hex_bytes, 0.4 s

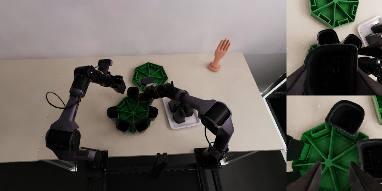R -13 855 482, -51 82 25, 79 33 52, 37. L -144 729 501, 40 84 36, 90 -29 -33, 60. Camera 1010, -1 86 50, 100 1 0

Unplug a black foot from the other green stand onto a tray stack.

8798BB61F90982CB779E885392A93A5C57FB54A899
